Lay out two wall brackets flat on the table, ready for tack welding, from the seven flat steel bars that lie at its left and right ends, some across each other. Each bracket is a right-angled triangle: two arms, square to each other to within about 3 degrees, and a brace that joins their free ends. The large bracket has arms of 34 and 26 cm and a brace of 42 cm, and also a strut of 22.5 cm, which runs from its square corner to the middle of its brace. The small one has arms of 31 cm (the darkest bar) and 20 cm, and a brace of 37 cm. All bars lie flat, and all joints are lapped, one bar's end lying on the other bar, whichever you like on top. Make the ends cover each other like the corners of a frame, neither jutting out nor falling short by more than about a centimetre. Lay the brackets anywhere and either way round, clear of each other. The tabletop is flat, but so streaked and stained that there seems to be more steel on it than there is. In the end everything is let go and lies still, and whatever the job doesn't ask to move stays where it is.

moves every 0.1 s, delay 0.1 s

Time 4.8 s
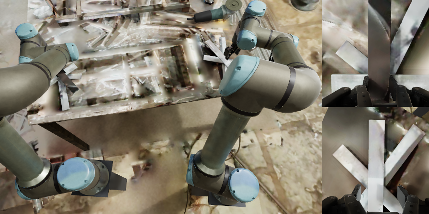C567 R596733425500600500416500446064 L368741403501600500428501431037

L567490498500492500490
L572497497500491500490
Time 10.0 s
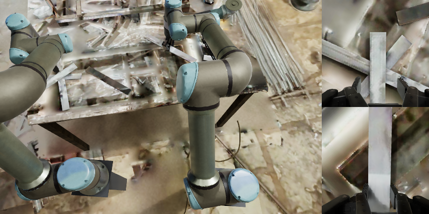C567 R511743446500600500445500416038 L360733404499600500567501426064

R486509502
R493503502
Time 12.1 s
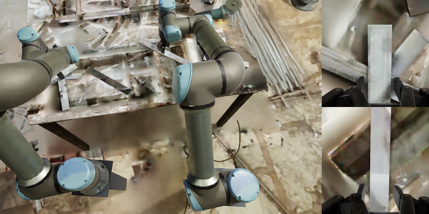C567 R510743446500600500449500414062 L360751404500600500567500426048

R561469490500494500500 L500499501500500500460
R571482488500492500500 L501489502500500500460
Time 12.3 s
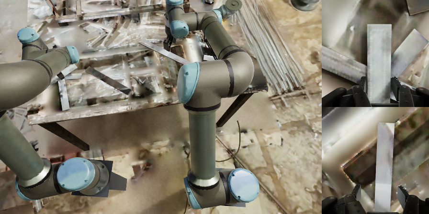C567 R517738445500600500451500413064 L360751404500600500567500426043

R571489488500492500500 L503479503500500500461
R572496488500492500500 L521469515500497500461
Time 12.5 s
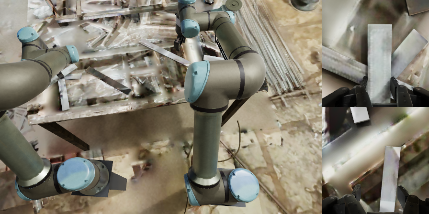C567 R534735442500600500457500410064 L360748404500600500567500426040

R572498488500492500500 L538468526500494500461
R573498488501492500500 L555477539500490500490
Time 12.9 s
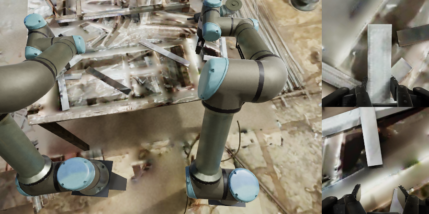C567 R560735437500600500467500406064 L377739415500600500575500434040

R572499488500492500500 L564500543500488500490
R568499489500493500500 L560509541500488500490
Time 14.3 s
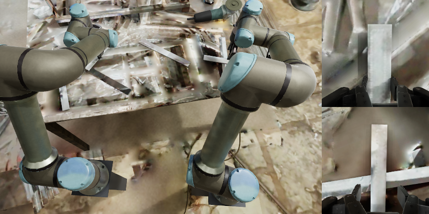C567 R595738430500600500479500402064 L408749435498600497586500449040

R501537499 L500508500
R501529499 L500505499
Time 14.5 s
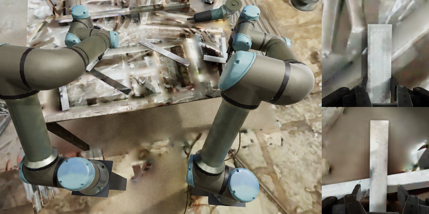C567 R595745430500600500479500402064 L408751435498600497586501449040

R501518499
R501513499
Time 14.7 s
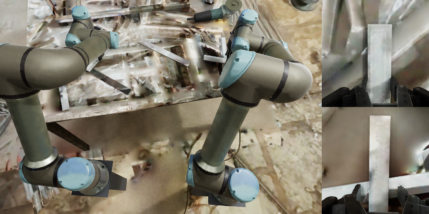C567 R595749429500600500479500402064 L408752435498600497586501449040

R500506500 L500501500499500500515
R500503500 L500501500499500500515
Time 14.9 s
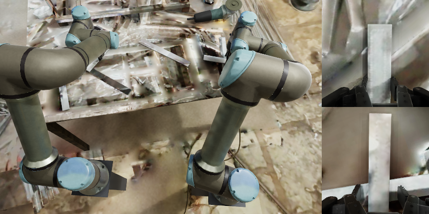C567 R595751429500600500479500402064 L408752435498600497586501449040

R500501500500500500491 L500500500500500500515
R500501500500500500491 L500499500500500500509
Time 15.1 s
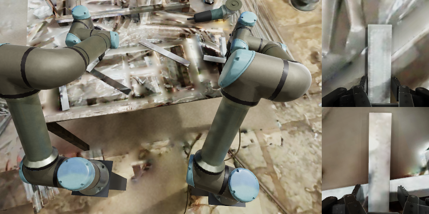C567 R595751429500600500479500402064 L408752435498600497586500449050

R500501500500500500485 L499488499
R499501499500500500493 L498477500
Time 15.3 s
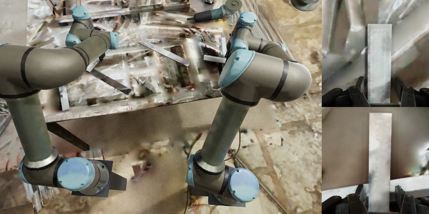C567 R595751430500600500479500402055 L408752434498600497586500449055

R499501499500500500488 L481464494501493500510
R499501500500500500493 L465458489501486500510
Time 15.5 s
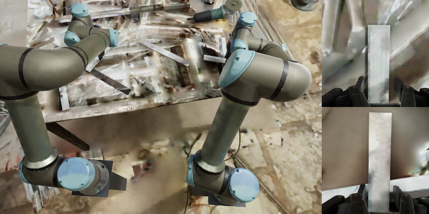C567 R595752429500600500479500402049 L407748434498600496586500450055

R500500501500500500460 L444462480502475500509
R500500501500500500460 L437472476502470500500
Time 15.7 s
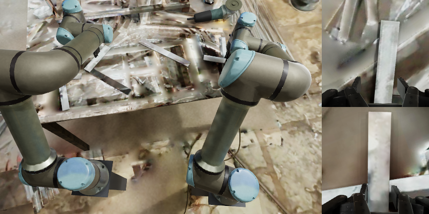C567 R595752429500600500479500402043 L400740432498600497591501459065

R499491499500500500460 L429486473502466500500
R498482499500500500464 L428493474501466499500
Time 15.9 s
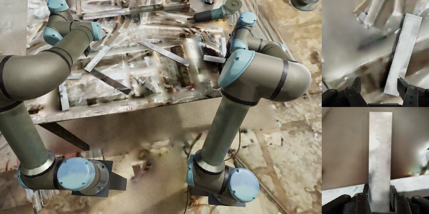C567 R595752429500600500479500402036 L384735427498600498599501483064

R482470493500493500464 L430499474501467499500
R467465488501487500464 L433499475502468500500
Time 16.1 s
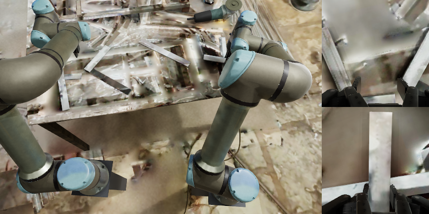C567 R594748429500600500480500402036 L374735424499600498600501499064

R447471480501476500490 L449500481502476500500
R440481477500470500490 L462500486501482500500
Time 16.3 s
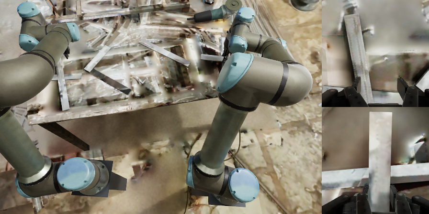C567 R587742426500600500490500401036 L363735420500600499598501519064

R434492474500465500490 L482500493500492500500
R434496474500466500490 L492500497500496500500
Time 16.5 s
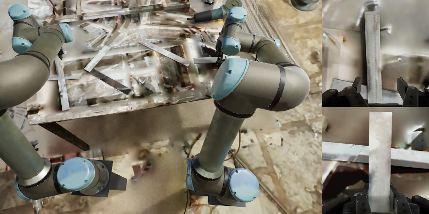C567 R572739421500600500516500401036 L356734417500600500595500530064

R434498473501466500490
R434498474500466500490
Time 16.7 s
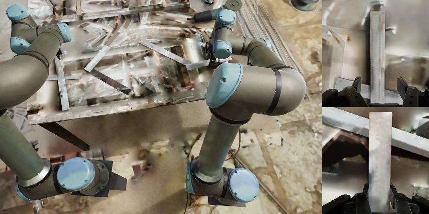C567 R563739418500600500531500405036 L356734417500600500595500530064

R434499474500465500490
R434501475500465500490
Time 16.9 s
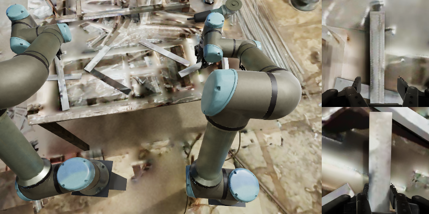C567 R548739412500600499556500417036 L356734417500600500595500530064

R439508476501468500490
R444514478501471500490
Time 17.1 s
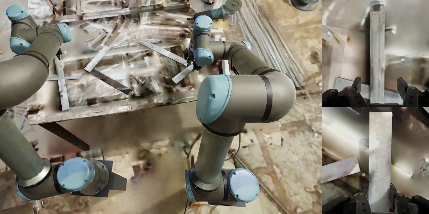C567 R536740408500600500573500431036 L356734417500600500595500530064

R459516484500479500490
R470515488500485500490
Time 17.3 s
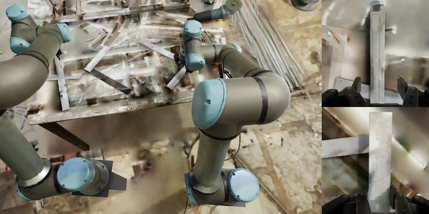C567 R529742405500600500580500440036 L356734417500600500595500530064

R487509495500493500490
R494504497500497500490
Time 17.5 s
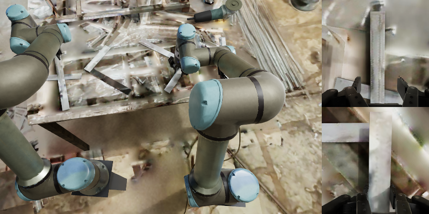C567 R524745403500600500585500447036 L356735417500600500595500530064

hold
hold
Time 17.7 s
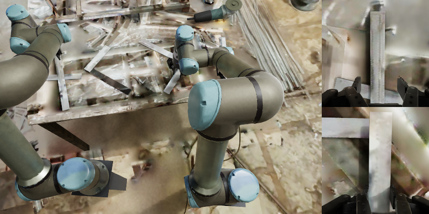C567 R523746403500600499586500448036 L356735417500600500595500530064

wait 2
R500505501501500500490 L503505491
R501512501503500499490 L506511483
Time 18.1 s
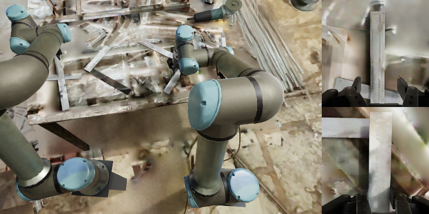C567 R523746403500600500586500448036 L356735417500600500595500530064

R501516500 L511523469
R500515499 L514530462
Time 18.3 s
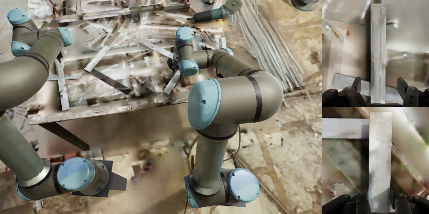C567 R523749403501600502586501448036 L357739412500600499595500530064

R499511499 L512533469
R499509499 L507530483
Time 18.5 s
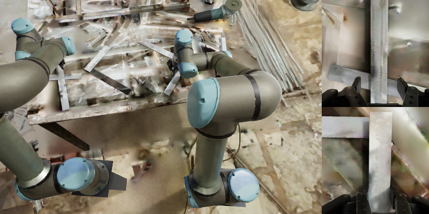C567 R523750403501600502586500448036 L359744406500600499595500530064

R500505499 L503521497
R500503499 L502516498
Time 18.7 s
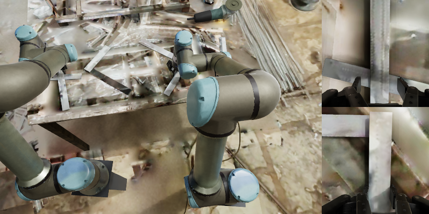C567 R523752403501600502586500448036 L360750403500600500595500530064

L502506501
L501503500
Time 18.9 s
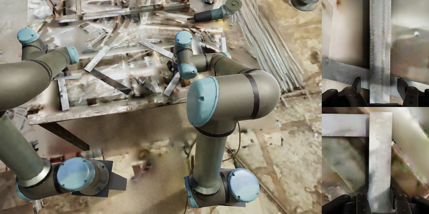C567 R523752403501600502586500448036 L360752403500600500595500530064

R500500500500500500514 L501500500500500500490
R500500500500500500514 L501500500500500500490
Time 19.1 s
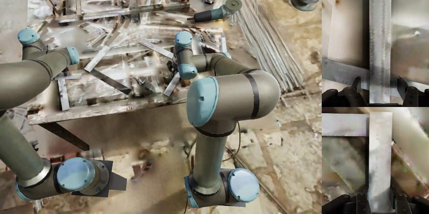C567 R523752403501600502586500448036 L360752403500600500595500530064

R500500500500500500514 L501500500500500500485
R500499500500500500511 L501500501500500500495
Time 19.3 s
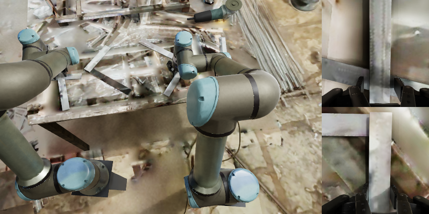C567 R523752403501600502586500448044 L360752403500600500595500530054

R501490500 L501500500500500500489
R502480501 L501500500500500500494
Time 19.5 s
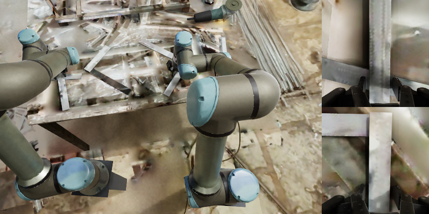C567 R523752403501600502586500448050 L360752403500600500595500530049

R516466509500498500514 L500500500500500500460
R530460517500495500514 L500499500500500500460
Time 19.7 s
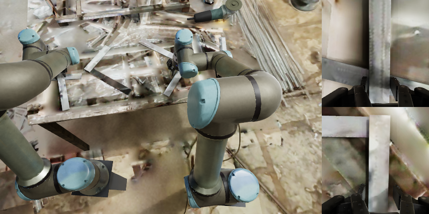C567 R524747404501600502586500449050 L360752403500600500595500530042

R548465526500491500514 L501490500500500500460
R556475530500488500500 L502480501500500500464
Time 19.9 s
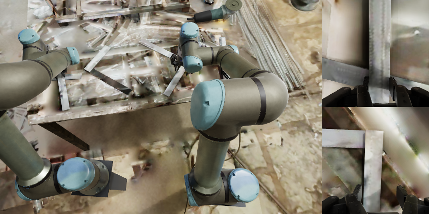C567 R530741407501600502588500452063 L360752402500600499595500530036

R564488534499486500500 L520469505500500500464
R565494534499486500500 L537465508501500500464
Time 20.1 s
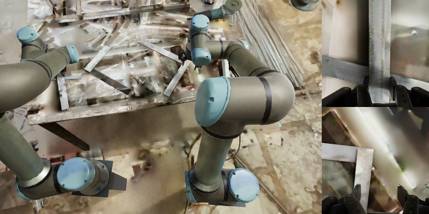C567 R541737412501600502591500459064 L361748402500600499595500530036

R565499534499486500500 L558472512501499500490
R565500534500486500500 L565481512
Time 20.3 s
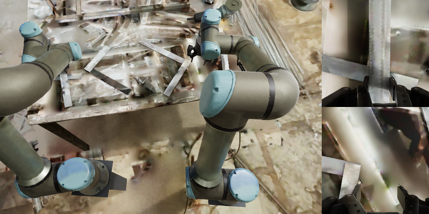C567 R556736419501600501595500469064 L372741404500600500595500530036

R565500534499486501500 L571492513500498500490
R565500534499486501500 L571496513
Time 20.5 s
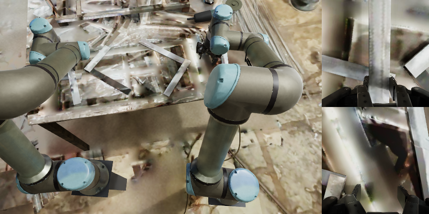C567 R565736424500600501597500476064 L381740406500600500595500531036

R561500532499487500500 L571499513
R558501531499488500500 L572499513500499500490
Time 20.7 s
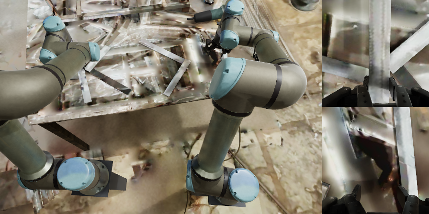C567 R577736430500600500599500485064 L395739408500600499595500532036

R544500523499491500500 L572499513
R533500517500493500500 L572499513500498500490
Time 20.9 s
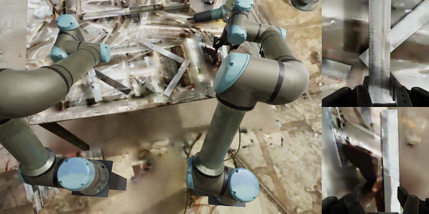C567 R590736436500600500600500493064 L411739410500600499594500533036

R515500507500496500500 L572499514
R508501504 L572499514500498500490
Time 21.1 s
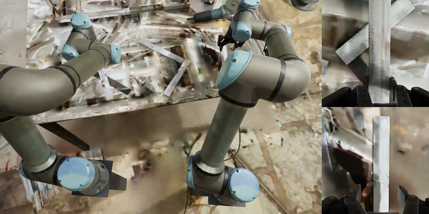C567 R593736437500600500600500496064 L421739412500600499594500534036

R501500500 L572500514
L572500514500498500490
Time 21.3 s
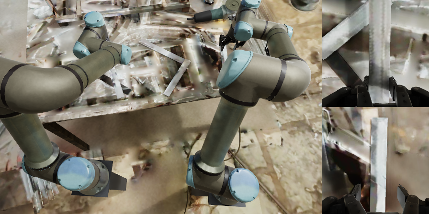C567 R594736438500600500600500497064 L438739414500600499594500535036

L572500514
L572500514500498500490
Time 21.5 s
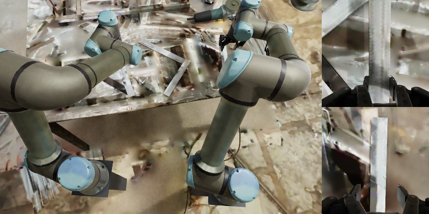C567 R594736437500600500600500497064 L451739416500600499593500536036

L571500513
L572500513
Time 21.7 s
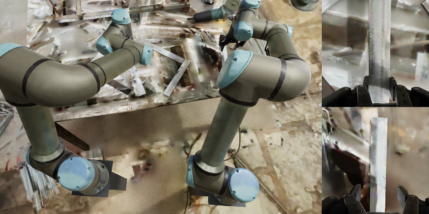C567 R594736437500600500600500497064 L461739418500600499593500536036

L567507512500499500490
L563514512
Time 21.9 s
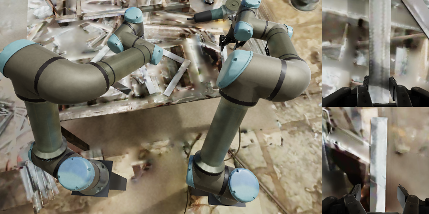C567 R594736437500600500600500497064 L474739420500600499593500537036

L545517509500498500490
L533514507
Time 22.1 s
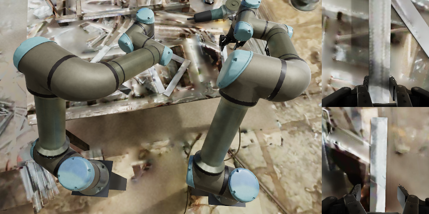C567 R594736437500600500600500497064 L484742421500600499593501538036

L514508503
L507503502
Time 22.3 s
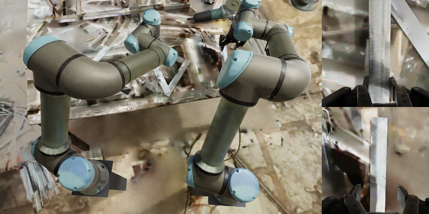C567 R594736437500600500600500497064 L490745422500600499592501538036

hold
hold
